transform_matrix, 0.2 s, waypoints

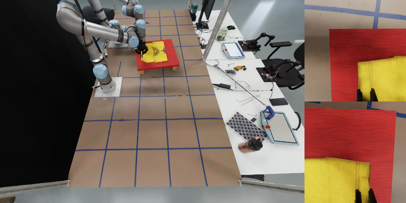R 333 -112 165, -9 -2 -100, -99 -13 9, 11. L 305 123 164, -9 -1 -100, 99 13 -9, 11. Camera 468 -1109 985, -3 50 -87, 100 0 -3
right matrix: 0.134 -0.987 -0.088 0.333 -0.991 -0.133 -0.022 -0.112 0.010 0.090 -0.996 0.165; gripper: 0.011
left matrix: -0.129 0.988 -0.088 0.305 0.992 0.128 -0.011 0.123 0.000 -0.089 -0.996 0.164; gripper: 0.011

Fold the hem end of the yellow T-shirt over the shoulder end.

right matrix: 0.138 -0.956 -0.258 0.385 -0.990 -0.129 -0.050 -0.105 0.015 0.262 -0.965 0.230; gripper: 0.000
left matrix: -0.138 0.956 -0.259 0.354 0.990 0.132 -0.042 0.131 -0.006 -0.262 -0.965 0.229; gripper: 0.000
